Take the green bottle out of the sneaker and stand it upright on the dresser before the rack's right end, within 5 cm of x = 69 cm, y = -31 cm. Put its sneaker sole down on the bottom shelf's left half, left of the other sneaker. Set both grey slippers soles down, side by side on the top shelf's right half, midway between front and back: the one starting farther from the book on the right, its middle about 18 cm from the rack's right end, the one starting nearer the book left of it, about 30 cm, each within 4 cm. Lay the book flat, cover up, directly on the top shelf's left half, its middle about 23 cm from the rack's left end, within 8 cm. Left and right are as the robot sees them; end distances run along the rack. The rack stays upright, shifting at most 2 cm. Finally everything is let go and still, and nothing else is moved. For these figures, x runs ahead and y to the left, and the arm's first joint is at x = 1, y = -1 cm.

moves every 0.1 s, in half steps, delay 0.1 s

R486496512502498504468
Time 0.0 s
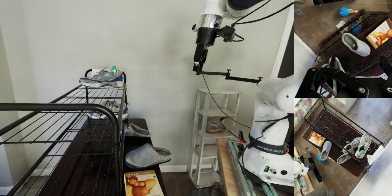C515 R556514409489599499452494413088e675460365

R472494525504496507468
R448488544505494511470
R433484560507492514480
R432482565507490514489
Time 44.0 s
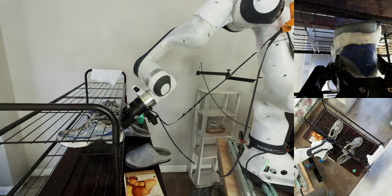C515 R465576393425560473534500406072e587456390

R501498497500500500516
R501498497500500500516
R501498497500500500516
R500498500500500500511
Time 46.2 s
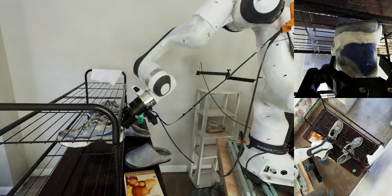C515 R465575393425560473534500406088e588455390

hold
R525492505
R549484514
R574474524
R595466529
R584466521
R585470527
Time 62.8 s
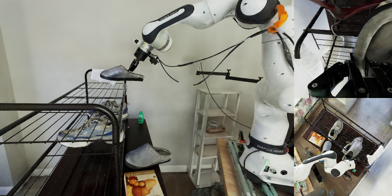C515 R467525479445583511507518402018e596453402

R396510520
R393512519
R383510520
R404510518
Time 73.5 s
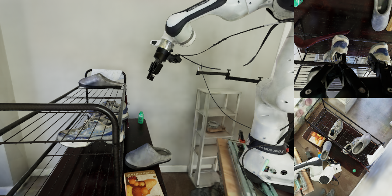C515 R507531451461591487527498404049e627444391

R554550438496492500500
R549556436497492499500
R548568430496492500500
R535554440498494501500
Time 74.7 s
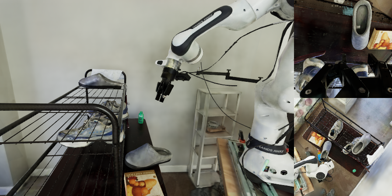C515 R520557431470593477536489407049e629443389

R517568449497498504500
R517572449498496501500
R520582441496496502500
R517566454
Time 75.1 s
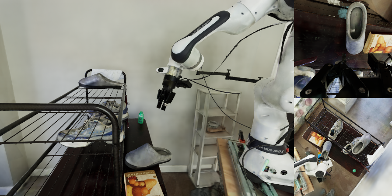C515 R522566425472592474538486409049e627444390

R519570453498498501500
R521574452498496501500
R524582444497496499500
R521566456
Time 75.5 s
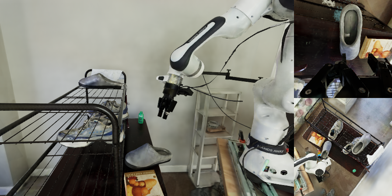C515 R524575418474592471540483410049e622444391

R519570457499496498500
R518574455499496498500
R518576455499496498500
R517582458
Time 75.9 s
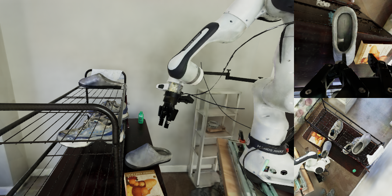C515 R526585412477592467542479412049e615445392

R514578464
R510572471
R511560477
R507548483
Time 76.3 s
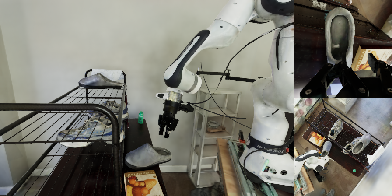C515 R526595407478592466543478412049e607447392

R504538489
R501530493
R500528496
R500526496
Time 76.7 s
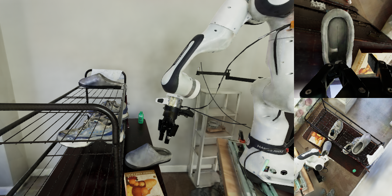C515 R526599405478592466543478413049e602448392

R500526496
R502526495
R503522496
R504516500
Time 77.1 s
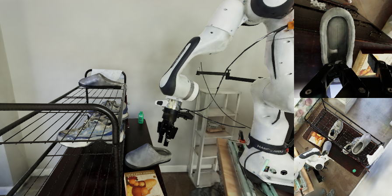C515 R525602404478592466543478413049e599450392

R505510502
R506506504505502502500
R508504503505502502500
R508504503505502502500
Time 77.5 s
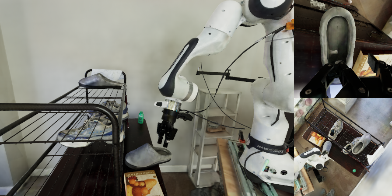C515 R525603404478592467543478413049e598450392

R509504500
R513504498
R512502496
R510500497
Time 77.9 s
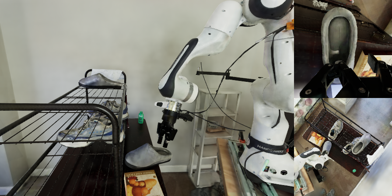C515 R525603404477592468543480412049e597450392

R506498499
R502496499
R500494500
R500494500
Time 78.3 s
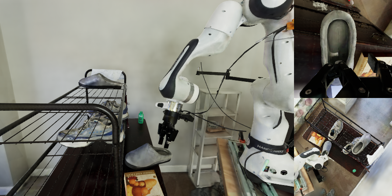C515 R526604404478592469543480412049e598450392

R500494500
R500494500
R500494500
R500496500
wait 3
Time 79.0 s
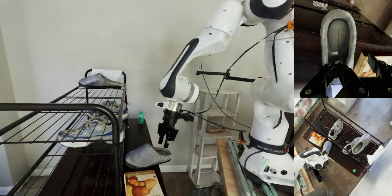C515 R526603404477592469543481412049e598450392

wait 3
R493520495
R488538488
R488540488
R486552489
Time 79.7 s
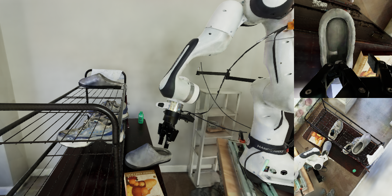C515 R526604402476592468543480412049e597450392

R480556492
R477556494
R477550498
R478546500
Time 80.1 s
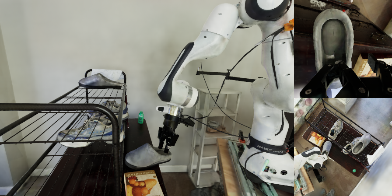C515 R526609400477592468543480412049e593452392

R479542502
R479540502
R479540502
R479540502
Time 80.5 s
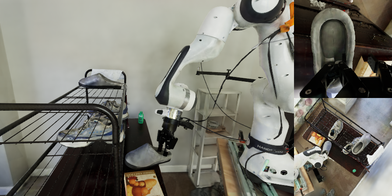C515 R525612399477592468543480412049e589454392

R480540501
R481534503
R484528503
R485524505
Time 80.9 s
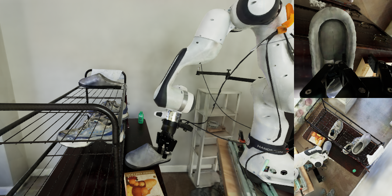C515 R524614399477592468543480412049e587456392

R486520507
R486520507
R486520507
R487518504
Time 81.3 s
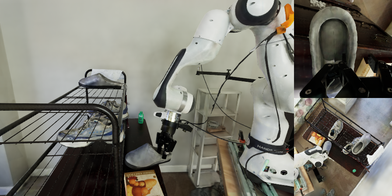C515 R523615399477592468543480412049e585457392

R491516504
R495510503
hold
hold
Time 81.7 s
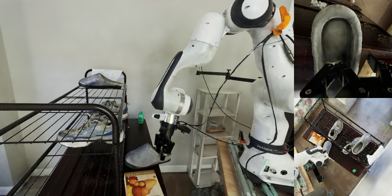C515 R522618400478592469543480412049e583458392

R502494499
R502492499
R504494498
R504494498
R504494498
R504494498
R504494498
R504494498
R504494498
R504494498
R505496497
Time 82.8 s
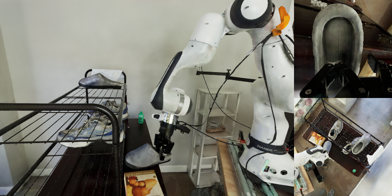C515 R522617400477592469543481412049e583458392

R505498497
R504498498
hold
hold
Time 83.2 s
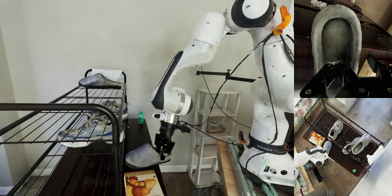C515 R522617399477592469543480412049e583458392

hold
hold
R500502500500500500460
R500502500500500500460
R500502500500500500460
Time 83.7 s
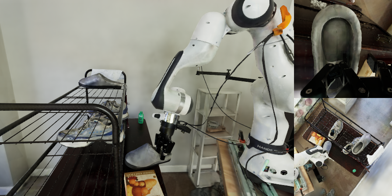C515 R522617399477592469543480412037e584458392

R500502500500500500463
R500502500500500500473
R500502500498500501482
R498502501498500501485
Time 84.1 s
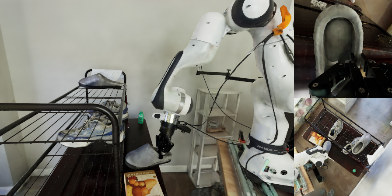C515 R522617399477592469543480412016e584458392

R498502501498500501485
R497502499500500500485
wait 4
R510482502
R522462505
R545434514
R564408522
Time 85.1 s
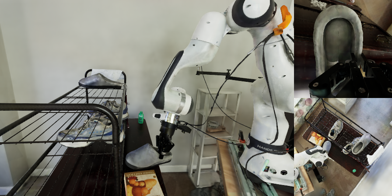C515 R524616400478592469544481412015e587456392

R562374527498506501490
R554350524496512502490
R537330522495518503490
R527318518495520503490
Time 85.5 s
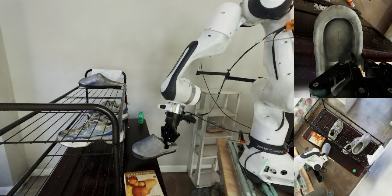C515 R530601406478593470541482411015e603449392

R521362505495518503490
R521362507496518502490
R523362511497520499490
R520350519499522498490
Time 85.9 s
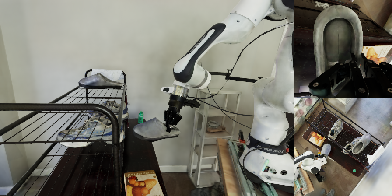C515 R531581409474592470535481408015e626444388

R515334526500524500490
R515326526500524500490
R511324528500524500490
R503326532501524497490
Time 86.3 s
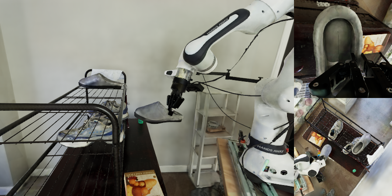C515 R531558413470591472527480406015e643445381

R494330534501526497490
R466344539502526495490
R441358543502526495490
R422396541501520493490
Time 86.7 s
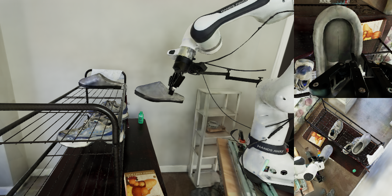C515 R528534417465591476517481403015e651447376

R409432538500514491490
R401462538501508488490
R418484534501506488490
R412496530499504489490
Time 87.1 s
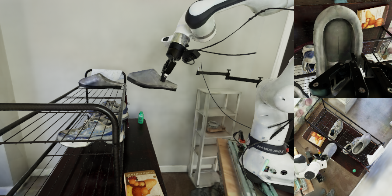C515 R517525420464590477514481403015e645445379

R407500528499504489490
R397498526500506491490
R412498521500506491490
R405500520499506494490
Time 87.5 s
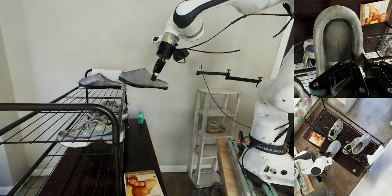C515 R506525423466591477514481403015e634443383

R400500523499506494490
R392500524500506496490
R406500522500506496490
R401502520500506496490
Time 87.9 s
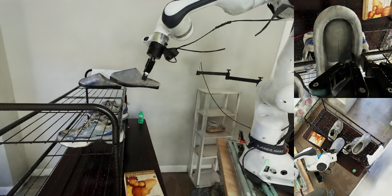C515 R495525425467591477514480403015e623444388

R397502522500506496490
R386500523500506496490
R405502520500506496490
R402504519500506496490
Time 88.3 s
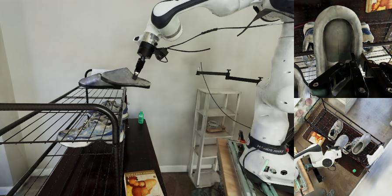C515 R482525427466591477514481403015e613446392

R401504520500506496490
R392502520500506496490
R409502518499506494490
R405506520501506493490
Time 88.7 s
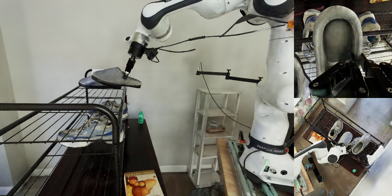C515 R470526428465591477514480403015e602449396

R401506520501506493490
R391506523501506493490
R411506519503506492490
R412514521503506492490
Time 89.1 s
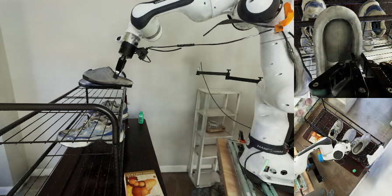C515 R459526430465591476514479403015e592454399

R415518522503506492490
R431514518504506494490
R439522517504506494490
R447530515504506494490
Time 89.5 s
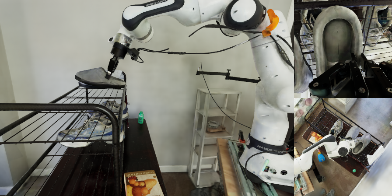C515 R450528432465591476514479403015e584459402

R461526512503506492490
R470530511505506491490
R475532508505506493490
R477532507505506493490
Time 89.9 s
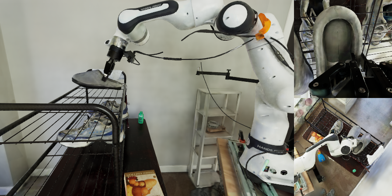C515 R446531433466591475513479403014e580463403

R480526505504506494490
R481524507504506496490
R484524508504506496490
R484524508505506497490
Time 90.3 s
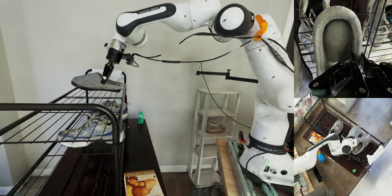C515 R445534432467591475513478403014e578464404

R484526508505506497490
R484526508505506497490
R486524507505506497490
R487518506505506497490
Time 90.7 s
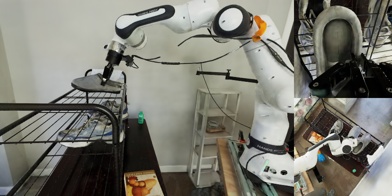C515 R445537432467591475513478403014e578465404

R487516506505506497490
R487514506505506497490
R487514506505506497490
R487514506505506497490
R487514506505504497490
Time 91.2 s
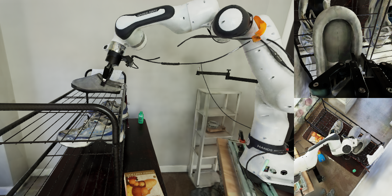C515 R445537433467591476512479403014e577465404

R489512505
R492508506
R495504507
R498504505
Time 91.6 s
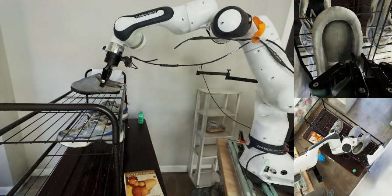C515 R443538433468592478511480403014e577466404

R500504504
R502504504
R504504503
R504504503
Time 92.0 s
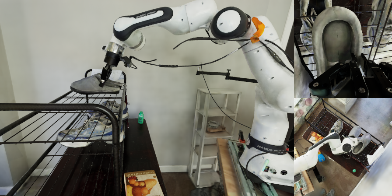C515 R443538433468592478511480403014e576467404

R504504500
R504504500
R504504500
R504504500
R504502500
R504502500
R504502500500500500535
R504502500500500500535
R504502500500500500535
R503498496498500501526
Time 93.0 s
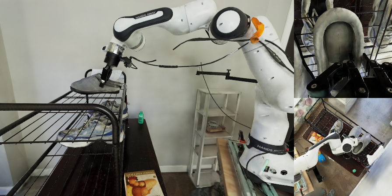C515 R443540434468592478510481402032e576467404

R500492491499500503517
R502492495498500501507
R503492496
R503492496
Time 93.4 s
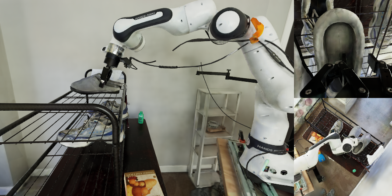C515 R443539434468592478510481402048e576467404

R503492496
R502492495
R502492495
R502492495
R502492495
R502494495
R503496496
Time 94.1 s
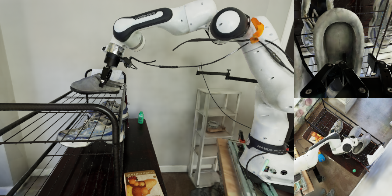C515 R443539434468592478511481402048e576467404

R503498496
R504500498
R504502498
R504502498
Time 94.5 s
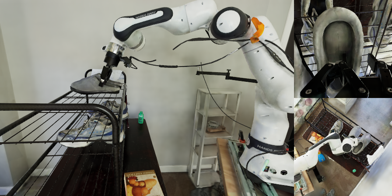C515 R443538433468592478510480403048e577466404

R504500498
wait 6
R510476506
R517450512
R536424518
R550406520
R570422515500498504500
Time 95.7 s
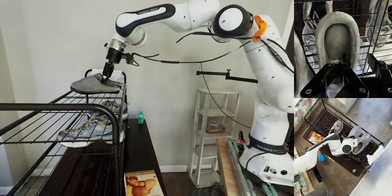C515 R447530435468592477510479403048e580463404

R586448507500494504500
R590476498498492505500
R598496492498490505500
R599506489497488508500
